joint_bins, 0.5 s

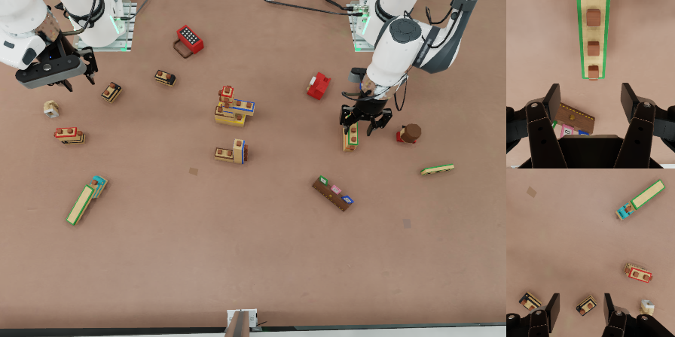R joints 22 -22 -3 -133 -2 112 -1, 416 -390 326, 1 0 -100, 34 -94 0, 52. L joints -11 1 -8 -152 14 168 153, 456 355 114, 26 -3 -97, 10 99 0, 66. Camera 885 16 1050, -32 2 -95, 1 100 2

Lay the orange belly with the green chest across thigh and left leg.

128 128 128 128 128 128 128 148 128 138 131 131 140 135 118 190
